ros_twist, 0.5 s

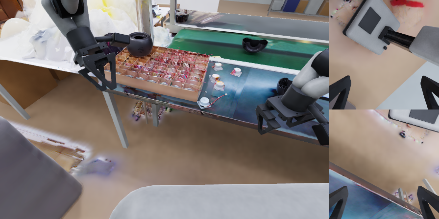R 335 -245 101, 1 0 -100, -24 97 -1, 89. L 396 209 204, -41 -37 -83, -62 -55 55, 89. Base. Camera 62 60 459, 70 0 -72, -1 -100 -1

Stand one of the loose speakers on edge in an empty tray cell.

right_twist: {linear: {x: 0.000, y: 0.000, z: 0.000}, angular: {x: 0.00, y: 0.00, z: 0.00}}
right_gripper: {position: 0.089}
left_twist: {linear: {x: 0.000, y: 0.000, z: 0.000}, angular: {x: 0.00, y: 0.00, z: 0.00}}
left_gripper: {position: 0.089}
cmd_vel: {linear: {x: 0.048, y: 0.018}, angular: {z: -0.018}}
